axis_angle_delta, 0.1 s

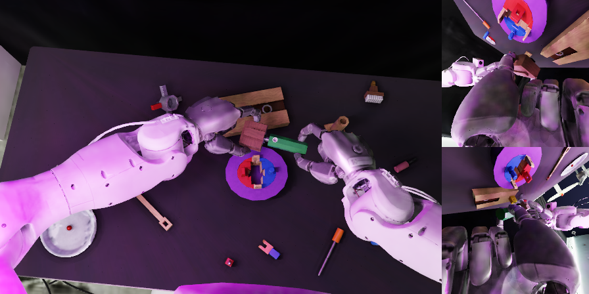R 465 -97 153, 18 56 -81, -98 19 -8, 23, tips -45 -80 198, -43 -113 199, -24 -78 97, -4 -79 90, 16 -86 80. L 485 17 140, -6 -58 -81, 98 -18 6, 59, tips -50 67 197, -51 140 198, -24 82 99, -5 83 92, 16 87 82. Camera 238 50 953, 26 3 -97, 11 -99 0

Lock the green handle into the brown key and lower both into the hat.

right position: 0.0 0.2 0.0; rotation: 0.19 -0.72 0.67 0.1; gripper: 0.0; index: 0.0 0.0 0.0
left position: 0.0 0.0 0.0; rotation: -0.66 -0.08 -0.75 0.2; gripper: 1.5
